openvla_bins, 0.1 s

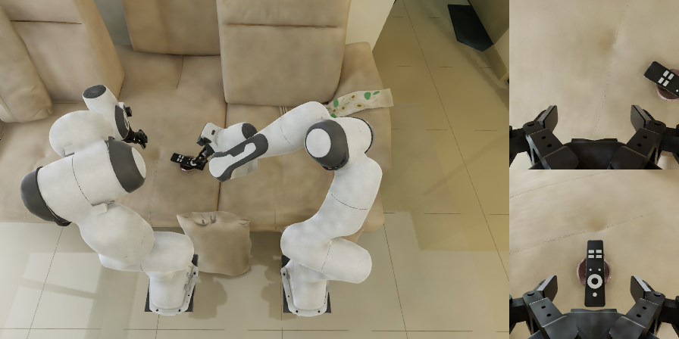R -232 -74 1217, -66 15 73, 31 -83 46, 85. L -493 -84 1180, -2 47 88, 98 -17 11, 85. Camera 1194, 2 -47 -88

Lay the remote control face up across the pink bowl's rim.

128 128 128 128 128 128 254 128 128 128 128 128 128 255
